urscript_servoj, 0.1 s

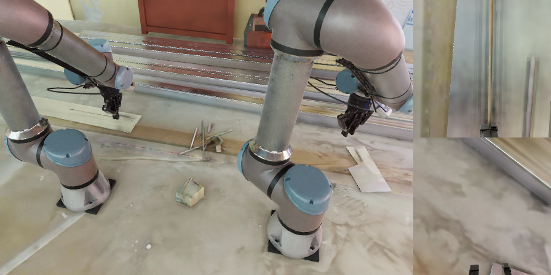R joints 51 -84 124 -130 -90 109, 431 -508 74, 0 0 -100, 54 -84 0, 25. L joints 80 -91 139 -138 -90 81, 373 401 36, 0 -1 -100, 100 -1 0, 2. Camera -533 -204 795, 74 18 -65, 23 -97 0
servoj([0.8936, -1.4669, 2.1620, -2.2759, -1.5632, 1.9002]) # right
rq_move(183) # right
servoj([1.4046, -1.5893, 2.4219, -2.4034, -1.5663, 1.4173]) # left
rq_move(248) # left

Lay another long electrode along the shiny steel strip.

rq_move(184) # right
servoj([1.4629, -1.6231, 2.4685, -2.4166, -1.5663, 1.5391]) # left
rq_move(254) # left
